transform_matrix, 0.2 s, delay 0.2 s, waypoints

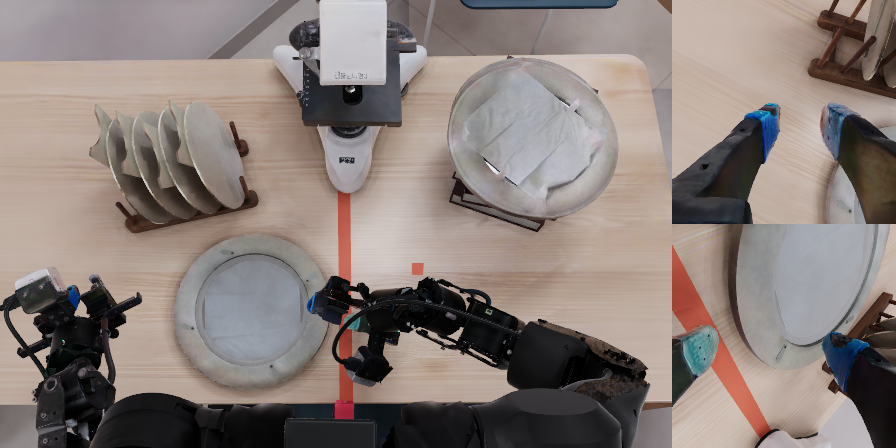R 207 18 58, 14 66 -74, 15 72 68, 69. L 231 346 154, 78 24 -58, 39 -91 15, 26. Camera 7 3 998, 34 1 -94, -2 -100 -1
right matrix: -0.979 0.153 0.136 0.207 0.204 0.720 0.663 0.018 0.003 0.677 -0.736 0.058; gripper: 0.069
left matrix: 0.493 0.390 0.778 0.231 0.341 -0.909 0.240 0.346 0.800 0.147 -0.581 0.154; gripper: 0.026

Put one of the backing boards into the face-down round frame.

right matrix: -0.978 0.156 0.138 0.205 0.208 0.743 0.636 -0.001 -0.003 0.651 -0.759 0.084; gripper: 0.070
left matrix: 0.493 0.387 0.779 0.231 0.340 -0.910 0.237 0.345 0.801 0.148 -0.581 0.155; gripper: 0.025
